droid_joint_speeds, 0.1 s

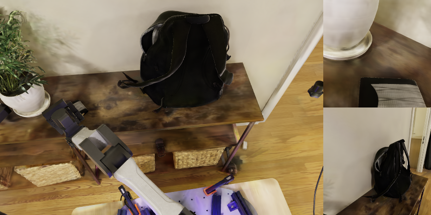R joints 39 171 122 24 14 -5, 556 400 27, 83 38 -41, 48 -86 17, 67. Camera -70 93 999, 54 -9 -84, -16 -99 1

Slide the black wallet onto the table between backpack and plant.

[-0.25, -0.01, -0.03, 0.16, -0.78, 0.28, 0.14]
